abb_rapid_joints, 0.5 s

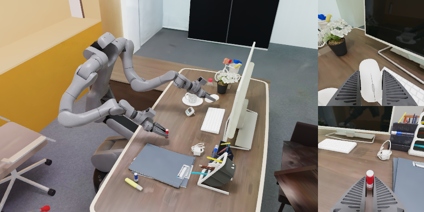R joints -96 -52 -2 -147 66 -42 -37, 465 -147 79, 77 24 -58, 29 -96 -1, 18. L joints 53 -19 -4 -105 -13 58 57, 659 333 109, 60 54 -59, 66 -75 0, 61. Camera 901 -1460 1240, -29 77 -56, 94 35 0
T_ROB_R: MoveAbsJ [-96.4,-51.8,-2.3,-147.2,66.3,-42.5,-37.1], vmax, fine, tool0;
T_ROB_R: g_MoveTo 18.0;
T_ROB_L: MoveAbsJ [52.6,-18.7,-3.9,-105.4,-12.6,57.6,56.8], vmax, fine, tool0;
T_ROB_L: g_MoveTo 60.9;

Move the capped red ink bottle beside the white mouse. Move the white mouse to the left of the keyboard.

T_ROB_R: MoveAbsJ [-82.8,-49.1,-12.6,-143.7,64.5,-47.8,-34.0], vmax, fine, tool0;
T_ROB_R: g_MoveTo 0.0;
T_ROB_L: MoveAbsJ [44.7,-20.5,-10.3,-94.9,-7.6,50.9,57.2], vmax, fine, tool0;
T_ROB_L: g_MoveTo 20.0;
